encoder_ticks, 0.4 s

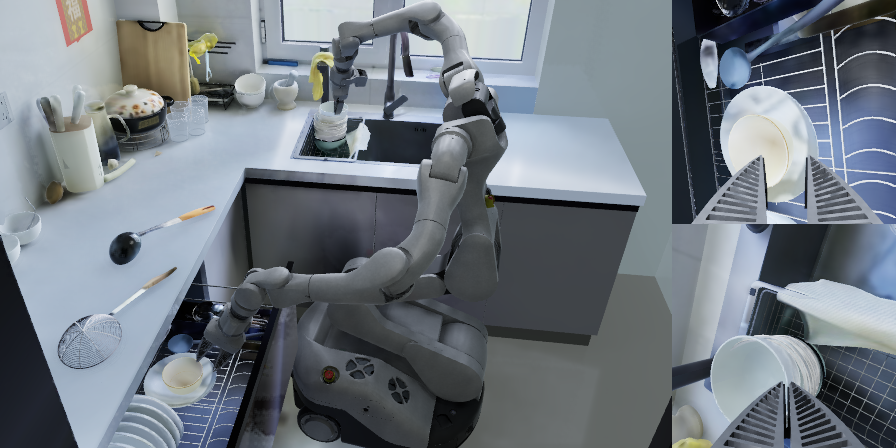R joints 77 -59 -162 -92 -108 65 -16, 361 -607 89, 20 -38 -90, -43 79 -43, 2. L joints 65 70 18 -86 19 3 -48, 410 512 -163, 47 1 -88, -88 -1 -47, 41. Base. Camera -247 1573 1109, 22 -79 -56, -96 -27 0
2924,1378,203,1000,823,2793,1869,2,2792,2843,2249,1069,2262,2083,1498,41,0,0,2048

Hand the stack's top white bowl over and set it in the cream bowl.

2987,1407,179,997,798,2814,1796,0,2795,2858,2229,1050,2229,2066,1470,42,0,0,2048
